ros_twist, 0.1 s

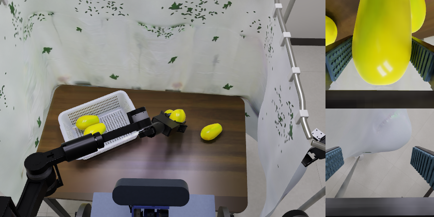R 299 -502 435, 30 -2 -95, 60 -78 20, 84. L 592 -75 116, 60 -35 -72, 54 84 4, 66. Camera -182 -27 1434, 53 1 -85, 2 -100 0

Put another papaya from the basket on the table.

right_twist: {linear: {x: 0.000, y: 0.000, z: 0.000}, angular: {x: 0.00, y: 0.00, z: 0.00}}
right_gripper: {position: 0.084}
left_twist: {linear: {x: 0.005, y: -0.155, z: -0.083}, angular: {x: -0.30, y: -0.17, z: 0.21}}
left_gripper: {position: 0.059}
